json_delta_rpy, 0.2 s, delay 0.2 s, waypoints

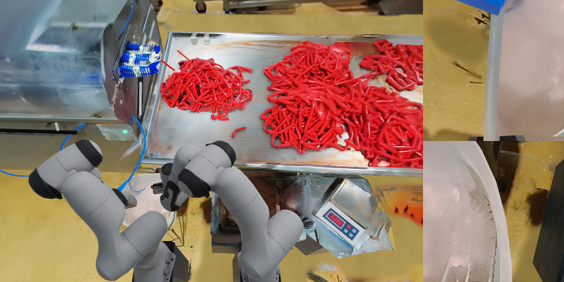R 340 190 -79, -1 8 -100, 18 -98 -8, 4. L 242 457 -85, -8 -9 -99, 18 -98 7, 4. Camera -149 -47 1242, 52 2 -85, 0 -100 -2

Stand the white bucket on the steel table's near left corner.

{"right": {"position": {"x": 8.9, "y": -0.9, "z": 88.8}, "rotation": {"roll": -0.2, "pitch": 0.1, "yaw": -1.0}, "grip": 0.00}, "left": {"position": {"x": 0.6, "y": 1.6, "z": 93.9}, "rotation": {"roll": 0.6, "pitch": -0.2, "yaw": 0.0}, "grip": 0.00}}
